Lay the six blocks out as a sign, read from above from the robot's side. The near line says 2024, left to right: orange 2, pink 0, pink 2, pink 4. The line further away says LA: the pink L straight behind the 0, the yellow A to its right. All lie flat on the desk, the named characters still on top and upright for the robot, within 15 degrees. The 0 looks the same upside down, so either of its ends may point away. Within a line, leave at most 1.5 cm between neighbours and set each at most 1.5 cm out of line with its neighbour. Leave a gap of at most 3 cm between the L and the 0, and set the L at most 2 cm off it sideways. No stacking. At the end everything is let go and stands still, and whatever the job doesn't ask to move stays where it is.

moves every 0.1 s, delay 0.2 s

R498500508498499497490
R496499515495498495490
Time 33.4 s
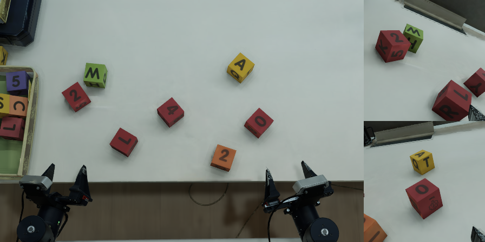C577 R561812298471519594594523524088 L435814299523523595589456489088

R490493534492495488494
R486489550489492482500
R483490563487489478500
R482493567484486477500
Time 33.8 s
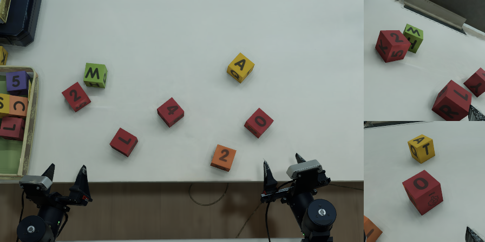C577 R559814306470535588595518526079 L435814299523523595589456489088

R481500567481483477500
R481507564479481478500
R480512561478479480500
R480514558477477482500
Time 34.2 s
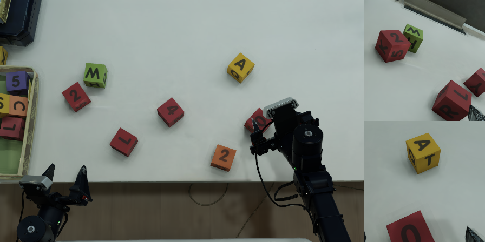C577 R553811329469558575593501538079 L435814299523523595589456489088

R480515552477477485500
R481516545478477488500
R486512527483482492500
R490509512487487495500
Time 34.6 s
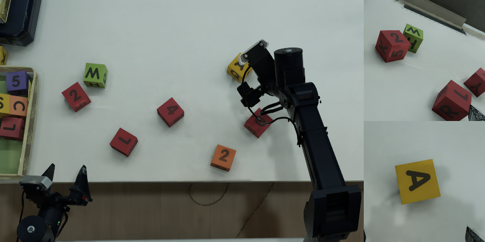C577 R547815356470582548580494560079 L435814299523523595589456489088

R494502501492493498500
R495500496496496500500
R496499494
R496498497
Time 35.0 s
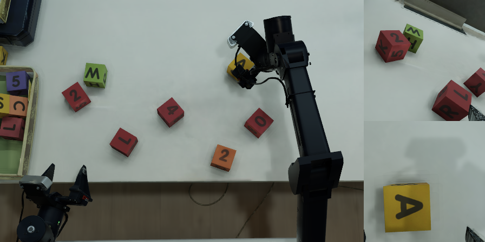C577 R544819366471591529568498573079 L435814299523523595589456489088

R496498497
R496497497
R496498497
R496498497
R496498497
R496497497
R496497497
R497498497
R498498498
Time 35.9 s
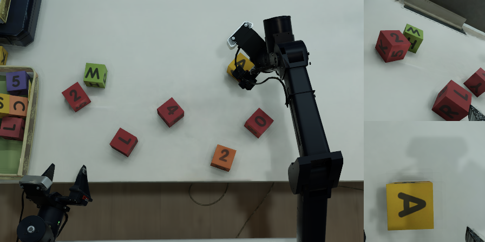C577 R543819365471592528568499574079 L435814299523523595589456489088

R497498498
R497497498
R497497498
R498498498
R498498498
R498497498
R498497498
R498498498
R496503499
R494509500
R492520503
R491528506
R492529506
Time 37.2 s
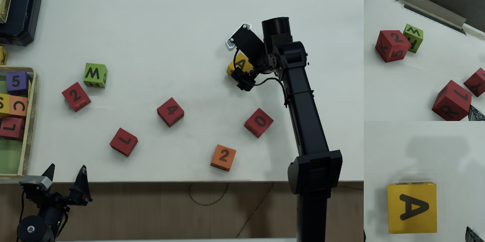C577 R542822365471592527567499574079 L435814299523523595589456489088

R493523505
R495513504
R496509503
R497504501500500501460
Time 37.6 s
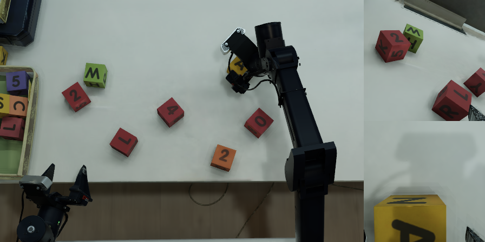C577 R540832367470592527566500575079 L435814299523523595589456489088

R498502500500500500460
R499500499500500500461
R499500499500500500480
R499500499500500500485
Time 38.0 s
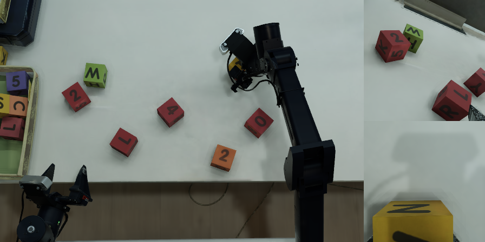C577 R540834368470591528566499575044 L435814299523523595589456489088

R499499499500500500485
R499499499500500500485
R499490498
R500481498
R501464497
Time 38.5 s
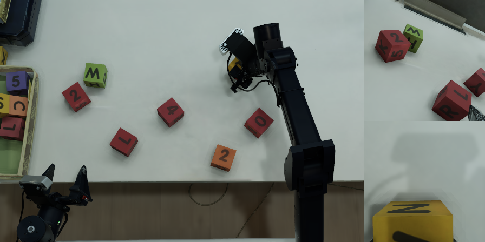C577 R540834368470591528566499575042 L435814299523523595589456489088

R502452496
R502457495
R503467493
R502484494
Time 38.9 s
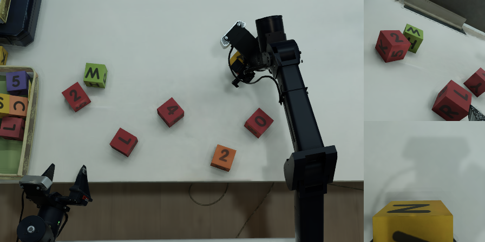C577 R540822368470591529566498575042 L435814299523523595589456489088

R501494496
R500501497
hold
hold
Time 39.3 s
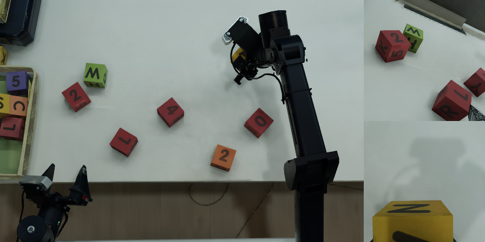C577 R540815367470591528567499575042 L435814299523523595589456489088

hold
R495500492499496500490
R491500486499492500490
R478499470499482499490
R467496458500474500490
R459499448501467501490
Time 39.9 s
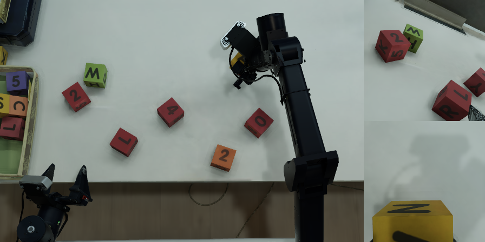C577 R539818363470592524562500578042 L435814299523523595589456489088

R457504443501464502490
R460518446502465503490
R462529451502468504490
R473530467502477504490
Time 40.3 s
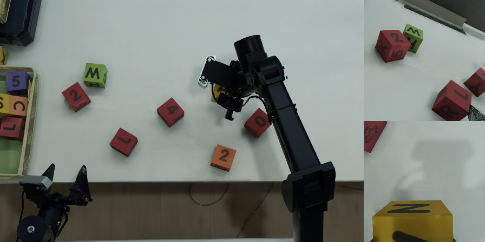C577 R525820343463593509527502596042 L435814299523523595589456489088

R482524480503485503490
R491513493503493503490
R495507499502497502490
R497502501
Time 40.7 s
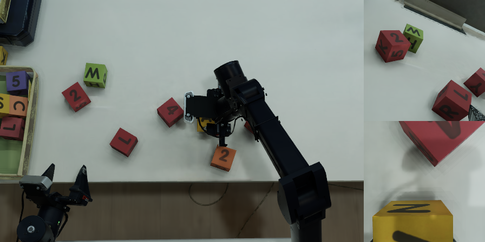C577 R517831331460592499502503600042 L435814299523523595589456489088

R498501499
R498502498
R498502498
R498501498500499501529
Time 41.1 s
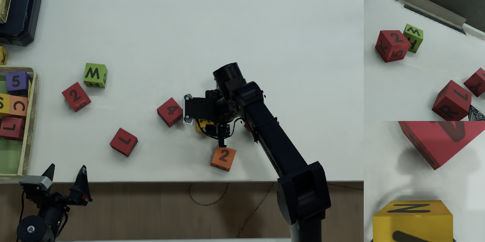C577 R516833331459591500500500600042 L435814299523523595589456489088

R498501498499499501529
R499500498499499501521
R498499498
R499499498
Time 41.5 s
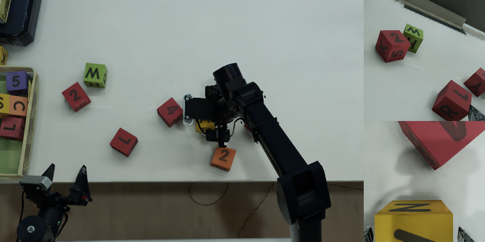C577 R516833331459591500500500600068 L435814299523523595589456489088

R499499497
R499500497
R499500498
R499500498
R499500498
R499499498
R499500498
R499500498
hold
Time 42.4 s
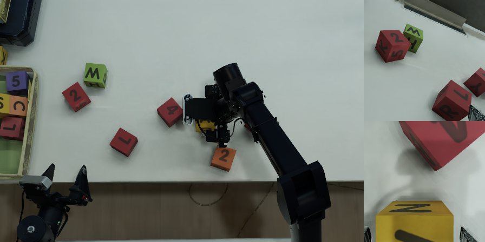C577 R516833331459591500499500600070 L435814299523523595589456489088

hold
hold
hold
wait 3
R501490499
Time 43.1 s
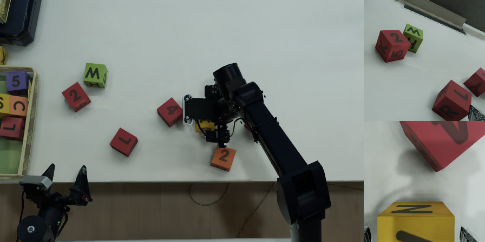C577 R515833331458591499499500600070 L435814299523523595589456489088

R503480499
R505468498500501499500
R508460496
R515469480499508493509
R520481466497515488509
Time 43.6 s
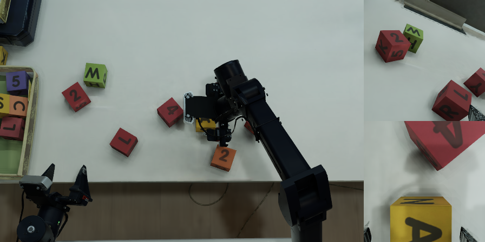C577 R516826330458591498499502600070 L435814299523523595589456489088

R525493452497521482505
R527499447498525479500
R523500460500521483500
R517500475501516488500
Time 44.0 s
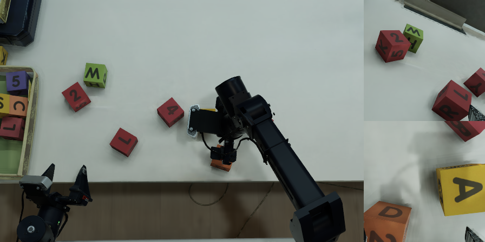C577 R523819315473596501516504599078 L435814299523523595589456489088

R510500491501510494500
R505499498501505497500
R503499502502502498500
R503499502
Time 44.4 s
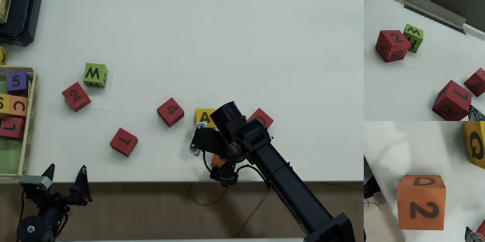C577 R527819306485599503532502595078 L435814299523523595589456489088

R503499502
R502499502
R502498503
R502498503
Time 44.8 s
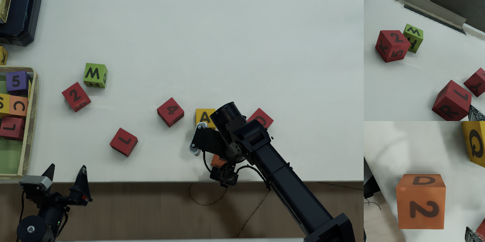C577 R528819306486599503532501595078 L435814299523523595589456489088

R502498503
R502498503
R502498503
R502499502
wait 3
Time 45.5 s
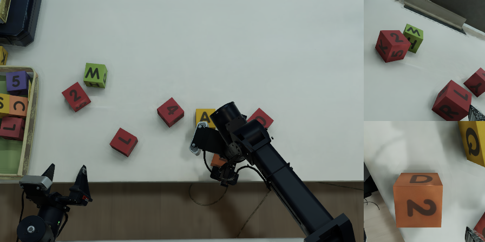C577 R528819306487599504533500594078 L435814299523523595589456489088

hold
R500506501
R499513501
R498524502
R497531502
R497530502
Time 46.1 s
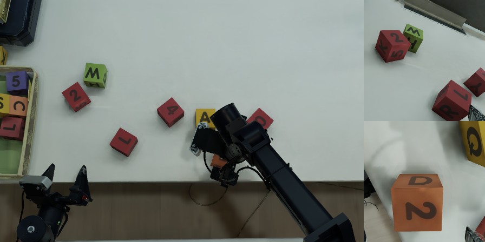C577 R528822306487599505533499594078 L435814299523523595589456489088

R496524503
R497517503
R498512502
R498506501500500500460
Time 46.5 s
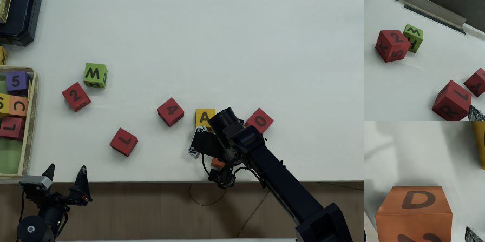C577 R527832307487599505533500594078 L435814299523523595589456489088

R499503500499500500460
R500503499499500500461
R500502499499500500479
R500502499499500500480
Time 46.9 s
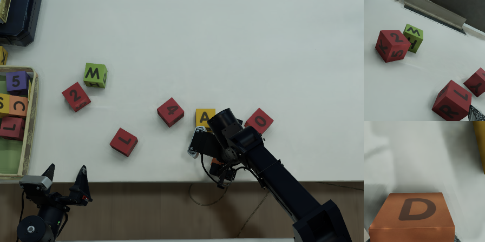C577 R527833307487599505533499594047 L435814299523523595589456489088

R500502499499500500481
R500502499499500500481
R500493499
R500484499
R500469499
R501458498
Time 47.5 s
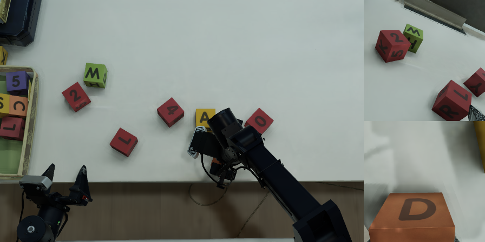C577 R527832307487599505533500594046 L435814299523523595589456489088

R501461497
R502471496
R502485496
R500494497
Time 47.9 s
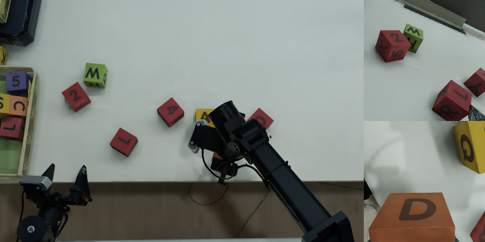C577 R527819308487599506533499594046 L435814299523523595589456489088

R500498498
R499498499
R499498499
R499498499
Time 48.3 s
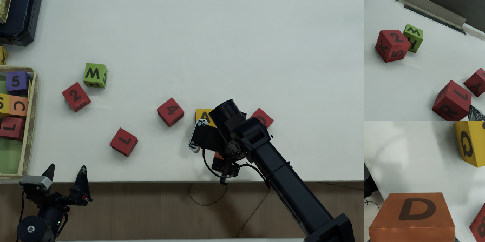C577 R528817307488599505533500594046 L435814299523523595589456489088

R499498499
R499498499
R499498499
R499498500
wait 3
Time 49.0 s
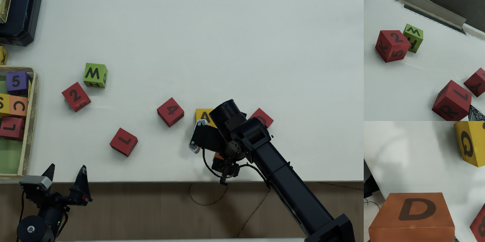C577 R528817307487599504533500594046 L435814299523523595589456489088

hold
R493500501500498500490
R485500502500496500490
R468501504500491500490
R455502506500488500490
R442506508500485500490
